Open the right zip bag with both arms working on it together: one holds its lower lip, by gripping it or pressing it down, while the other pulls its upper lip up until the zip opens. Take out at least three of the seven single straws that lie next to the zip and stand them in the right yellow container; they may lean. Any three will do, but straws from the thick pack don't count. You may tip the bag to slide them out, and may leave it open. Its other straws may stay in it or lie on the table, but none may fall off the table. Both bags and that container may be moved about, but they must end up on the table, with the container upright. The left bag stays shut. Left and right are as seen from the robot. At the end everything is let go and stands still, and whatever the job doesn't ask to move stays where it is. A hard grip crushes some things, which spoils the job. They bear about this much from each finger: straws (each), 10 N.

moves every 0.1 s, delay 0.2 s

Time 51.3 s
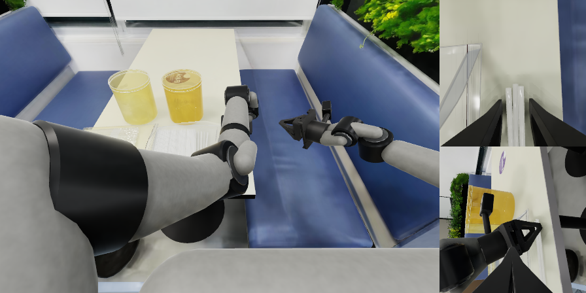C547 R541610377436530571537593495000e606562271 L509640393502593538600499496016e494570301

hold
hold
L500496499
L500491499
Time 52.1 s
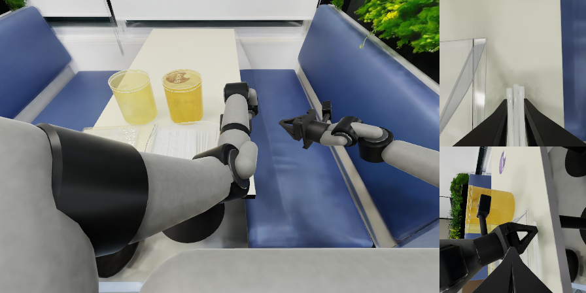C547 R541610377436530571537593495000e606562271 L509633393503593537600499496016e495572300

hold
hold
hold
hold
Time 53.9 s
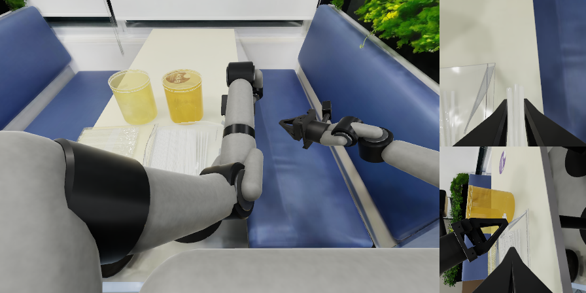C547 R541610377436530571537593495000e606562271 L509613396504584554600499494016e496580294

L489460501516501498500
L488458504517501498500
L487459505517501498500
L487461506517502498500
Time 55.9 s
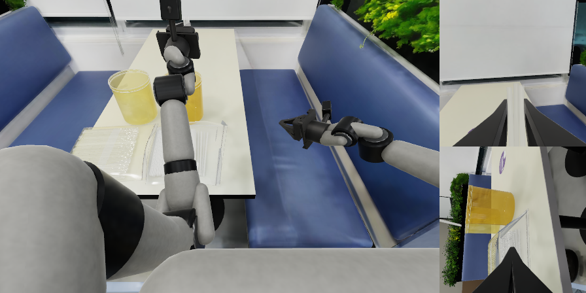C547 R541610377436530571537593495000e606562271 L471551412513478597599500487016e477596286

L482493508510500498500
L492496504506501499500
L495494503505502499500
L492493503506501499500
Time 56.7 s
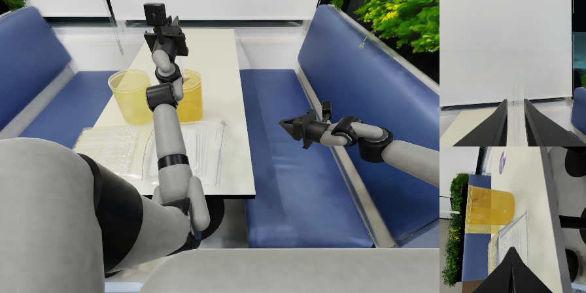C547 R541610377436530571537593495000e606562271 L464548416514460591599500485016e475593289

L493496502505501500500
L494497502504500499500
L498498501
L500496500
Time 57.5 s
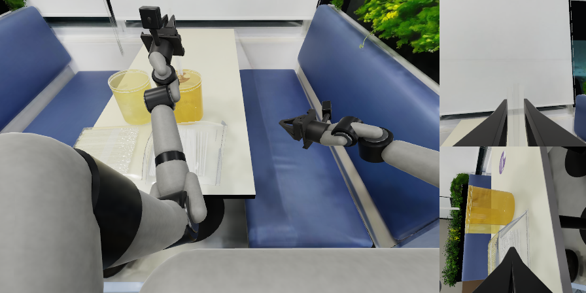C547 R541610377436530571537593495000e606562271 L461547417514455588599501484016e474591291

hold
hold
L498514500
L497529499
L497528500
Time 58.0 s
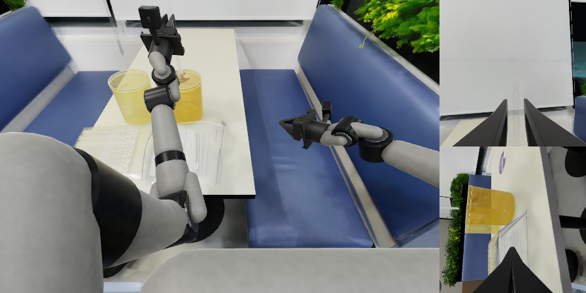C547 R541610377436530571537593495000e606562271 L461547416514453587599501485016e474591290

L498531497
L499532494
L500534494
L499540494
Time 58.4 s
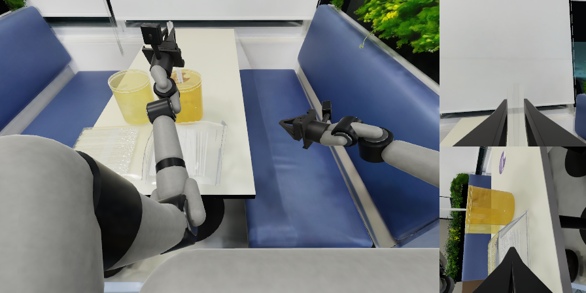C547 R541610377436530571537593495000e606562271 L460557415514453587599501485016e473593289

L498539493
L499534494
L499536494
L499533494
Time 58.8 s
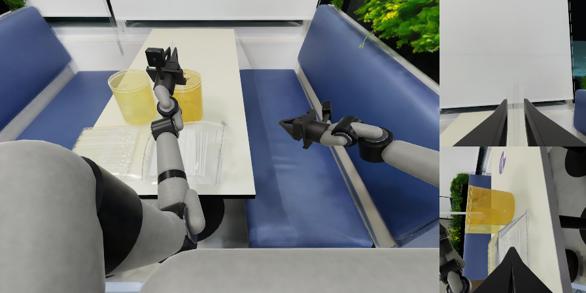C547 R541610377436530571537593495000e606562271 L460572413514454588599501485016e473595287

L499532495
L499522496
L500515497
L501513497
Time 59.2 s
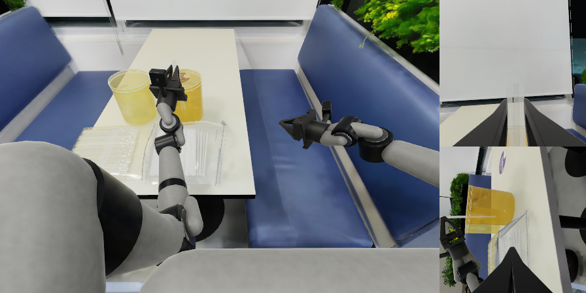C547 R541610377436530571537593495000e606562271 L459583412514455588599500485016e472596286

L500516498
L499510499
L500506500
L501502500
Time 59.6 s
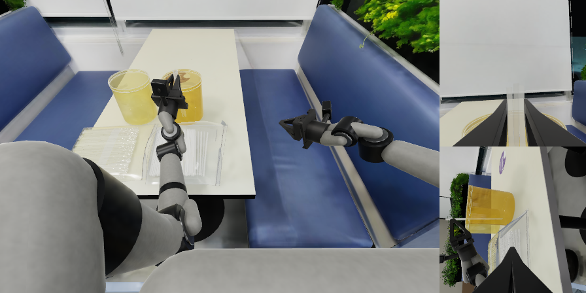C547 R541610377436530571537593495000e606562271 L459589410514455588599500485016e472595286

L501504500
L500505499
L500507500
L500504500
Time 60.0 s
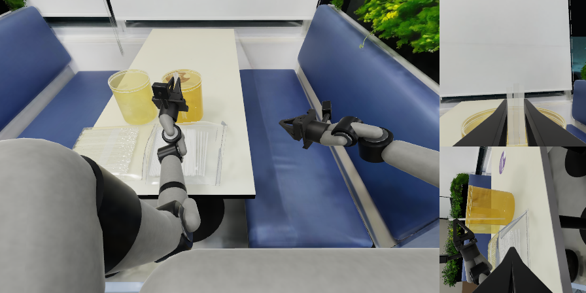C547 R541610377436530571537593495000e606562271 L460591410514455588599500484016e471594287

L500505500
L500503499
L500503499
L500503499
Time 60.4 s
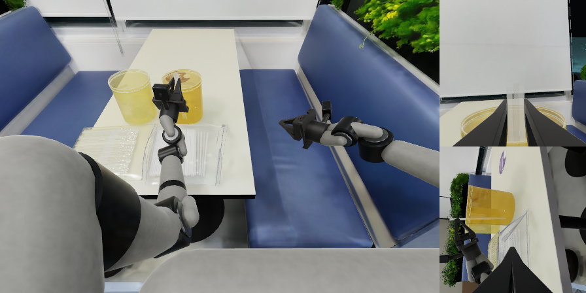C547 R541610377436530571537593495000e606562271 L460591411514454588599500484016e471594288

L499502499
L499502499
L499502499
L500502499
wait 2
L500500499499500500524
L500500499499500500524
L501501500500500500513
L501496502
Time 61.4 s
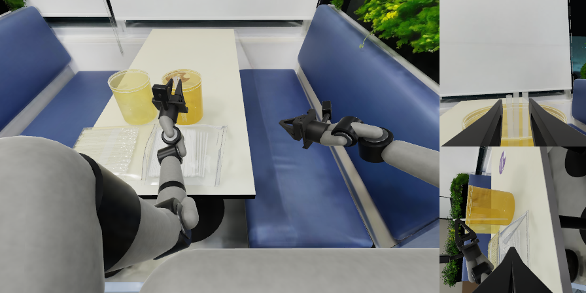C547 R541610377436530571537593495000e606562271 L459593410514455588599500485039e470594288

L501493502
L500492501
L498489487
L497486477
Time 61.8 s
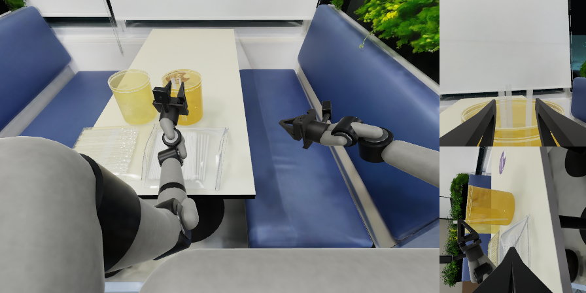C547 R541610377436530571537593495000e606562271 L459593410514455588599500484039e471596286

L499495478
L501490478497501499500
L500467473
L499468480
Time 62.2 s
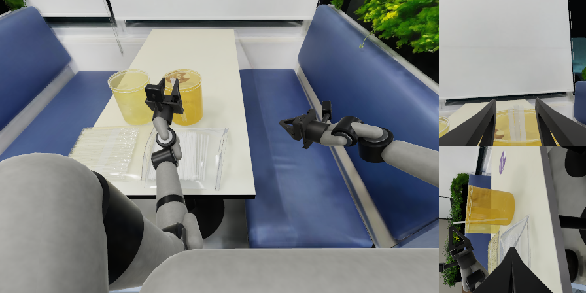C547 R541610377436530571537593495000e606562271 L457589403514457589599500485039e473602277

L502494494
L503511501
L502506500
L502502501
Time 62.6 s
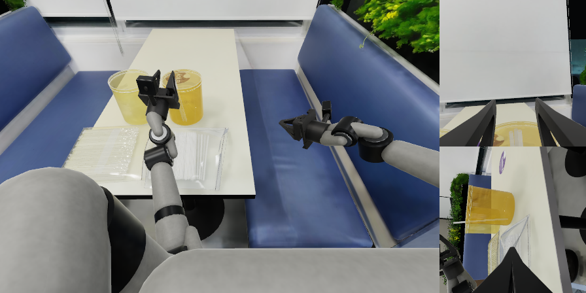C547 R541610377436530571537593495000e606562271 L456579397514454588599501485039e475605271

L502502501
L502502501
L502501500
hold
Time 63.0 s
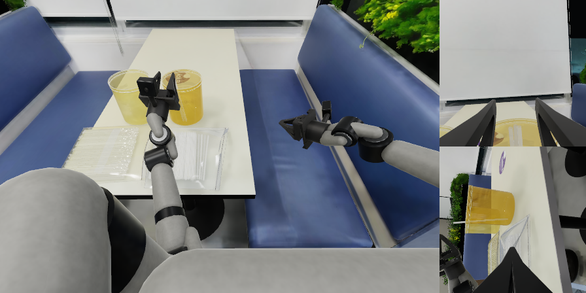C547 R541610377436530571537593495000e606562271 L456579397514455588599501485039e475606271

hold
hold
hold
L500498500
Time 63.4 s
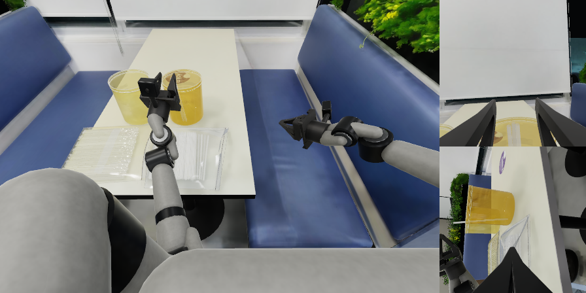C547 R541610377436530571537593495000e606562271 L457580397514455588599500485039e475606271

hold
hold
hold
hold
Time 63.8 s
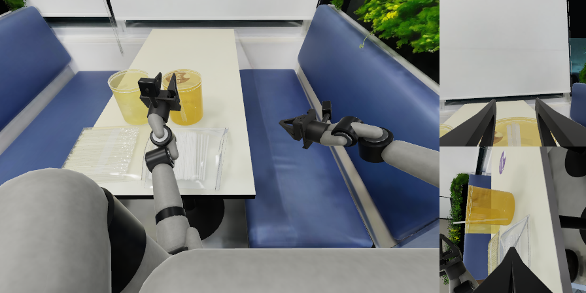C547 R541610377436530571537593495000e606562271 L457580397514455588599500485039e475606271

hold
hold
hold
hold
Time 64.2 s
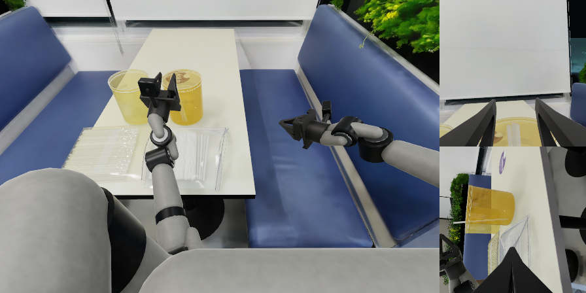C547 R541610377436530571537593495000e606562271 L457580397514455588599500485039e475606271

hold
hold
hold
hold
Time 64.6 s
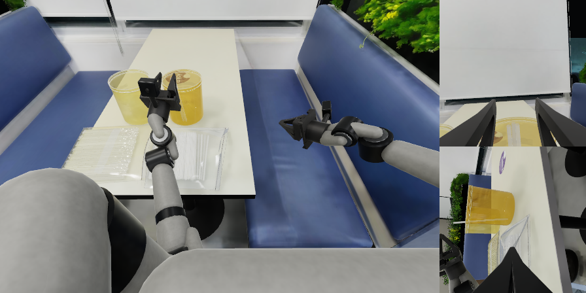C547 R541610377436530571537593495000e606562271 L457580397514455588599500485039e475606271

done
